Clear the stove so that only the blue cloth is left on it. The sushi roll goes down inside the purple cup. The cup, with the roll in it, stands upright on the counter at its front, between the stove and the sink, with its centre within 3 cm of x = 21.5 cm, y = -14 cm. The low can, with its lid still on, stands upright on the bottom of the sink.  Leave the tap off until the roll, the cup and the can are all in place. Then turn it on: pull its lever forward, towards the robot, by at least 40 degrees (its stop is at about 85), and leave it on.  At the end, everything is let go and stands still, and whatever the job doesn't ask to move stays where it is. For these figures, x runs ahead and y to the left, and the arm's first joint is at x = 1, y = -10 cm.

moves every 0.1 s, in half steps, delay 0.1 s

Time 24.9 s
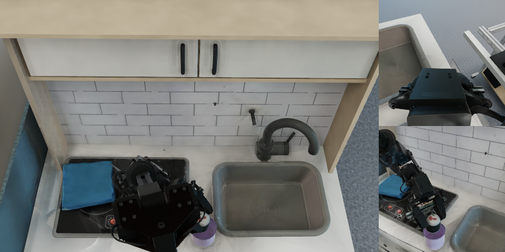C552 R506701350570563468542500591033

R502512501
R502516501
R501512498
R501504498498500499514
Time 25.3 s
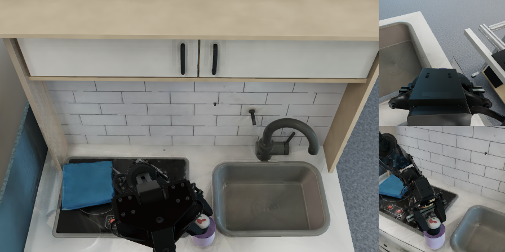C552 R507703350570563468542500591033

R502500501499500497509
R502500501501500498507
hold
hold
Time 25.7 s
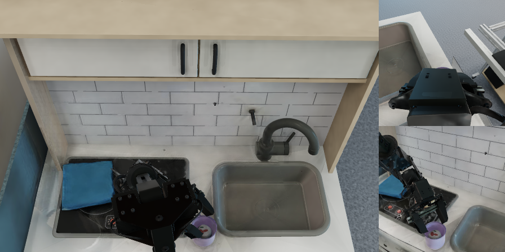C552 R507703350571563468541499591042

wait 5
R490484506499500502500
R479468511501502503500
R471476525510506515500
R468492539517510526500
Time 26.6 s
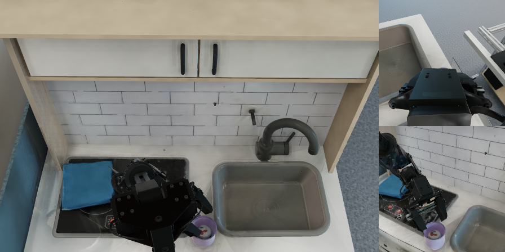C552 R504701351569565468543499590042

R469498544520512528495
R470502547522512529495
R472502546521514531495
R472502546521514531500
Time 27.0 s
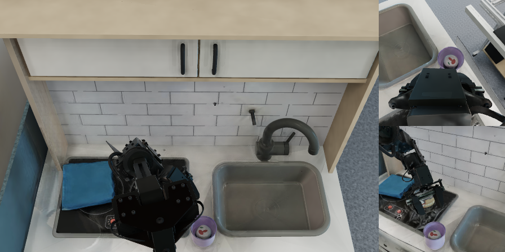C552 R498701359552581474551495586036

R473502549519512530500
R471502548519512530500
R472504546519514530495
R474502547519512530495
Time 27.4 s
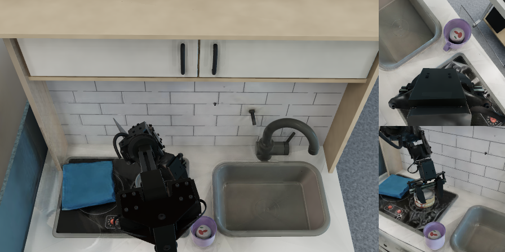C552 R493702368532593482560495580033

R474502547521512531495
R476502544520512528500
R487500530511508516500
R489498526510506515500
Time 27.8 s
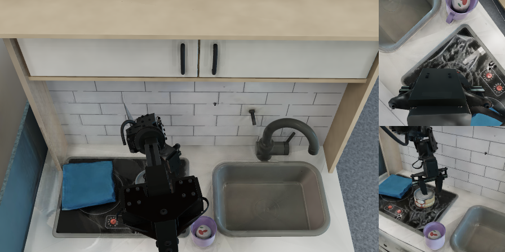C552 R489703375515598491566496575028

R484498528510506518500
R486496527511504516500
R488498523509504512500
R494496518507504509500
